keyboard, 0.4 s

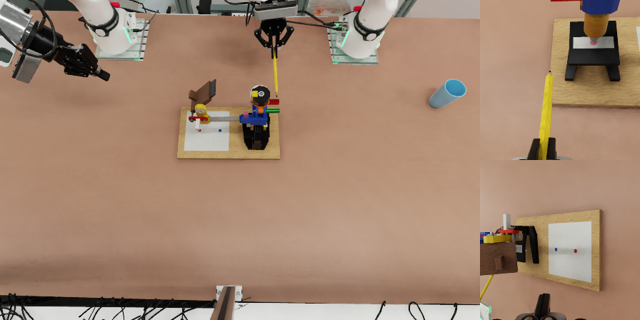R -370 599 447, 67 73 -10, -74 68 2, 0. L 121 733 636, 11 86 -50, -99 11 -4, 10. Camera 936, 0 95 32, 100 0 0

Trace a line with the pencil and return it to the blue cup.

L> d56 r18 s10 i3 q7 l1 x10
